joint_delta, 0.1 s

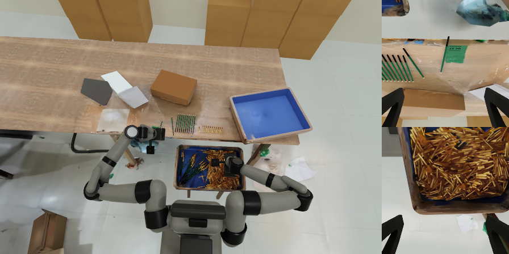R joints -55 74 -75 -141 -8 57 -56, 312 -191 25, 4 -2 -100, 100 -1 4, 90. L joints -24 76 -4 -128 -43 -58 -65, 453 250 144, 44 1 -90, 0 100 1, 89. Camera -97 32 1214, 49 1 -87, 5 -100 2

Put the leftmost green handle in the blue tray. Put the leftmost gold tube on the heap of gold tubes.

R500500500500500500500499 L503501500500500502505500
